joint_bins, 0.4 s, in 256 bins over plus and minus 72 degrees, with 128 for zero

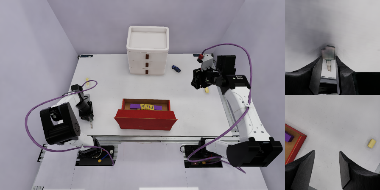R joints 0 71 73 -46 -20 -16, 323 -256 243, 67 33 -66, 42 -91 -2, 45. L joints 19 89 48 -45 0 3, 204 378 14, 5 2 -100, 28 -96 -1, 24. Camera -117 27 853, 51 1 -86, 0 -100 -2

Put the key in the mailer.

128 128 128 128 128 128 136 128 128 128 128 129 128 0
